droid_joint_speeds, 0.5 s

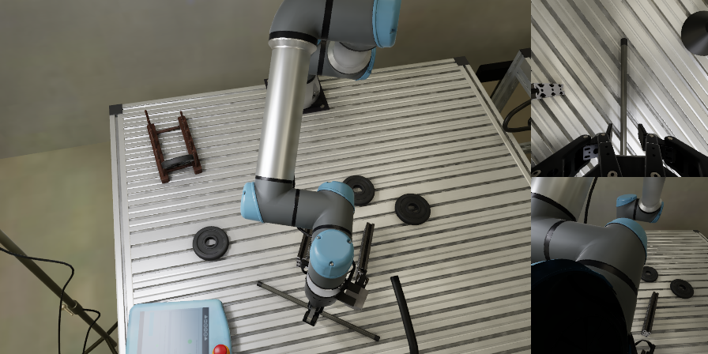R joints 68 -54 88 -124 -89 107, 678 -126 34, 0 0 -100, 77 -63 0, 44. Camera 997 -316 1126, -53 12 -84, 22 98 0

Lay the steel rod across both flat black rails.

[0.00, 0.03, 0.02, -0.04, 0.00, 0.00, 0.50]
